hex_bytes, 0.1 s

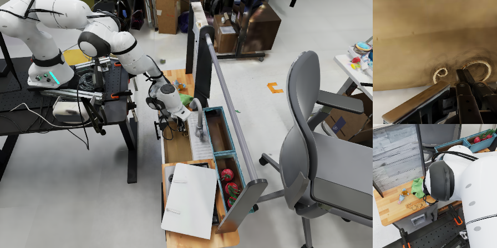R -12 1079 782, 23 97 -1, -5 2 100, 3. Camera 1160, 0 79 61, 100 0 0

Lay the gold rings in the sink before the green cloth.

8137F5702800800800FFF
